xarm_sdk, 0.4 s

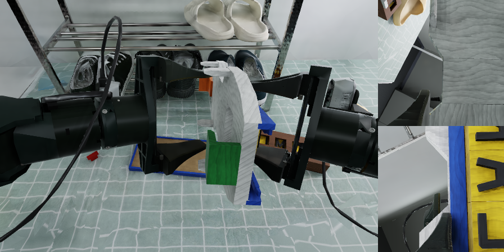R 215 -37 320, 49 86 -18, -43 5 -90, 74. L 234 23 312, 42 -87 -25, 43 -5 90, 94. Camera 2 35 527, 69 0 -72, -1 -100 0
right.set_servo_cartesian([215.1, -37.4, 319.6, -101.3, 23.3, -34.1])
right.set_gripper_position(660)
left.set_servo_cartesian([233.5, 22.7, 312.3, 105.4, 20.6, 31.4])
left.set_gripper_position(840)

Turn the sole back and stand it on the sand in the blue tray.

right.set_servo_cartesian([215.1, -37.6, 319.5, -101.3, 23.3, -34.1])
right.set_gripper_position(443)
left.set_servo_cartesian([248.5, 3.5, 307.7, 104.6, 19.9, 30.7])
left.set_gripper_position(842)
